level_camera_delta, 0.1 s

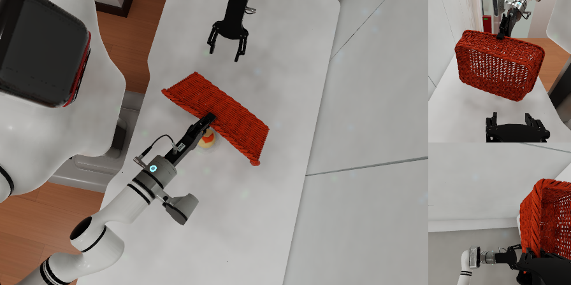R -12 627 151, 61 29 74, -18 96 -23, 16. L 29 705 354, -23 71 -67, -95 0 33, 62. Camera 892, 0 99 16, 100 0 0

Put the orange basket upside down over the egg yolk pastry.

R502511512516508490484 L500500500500500500501
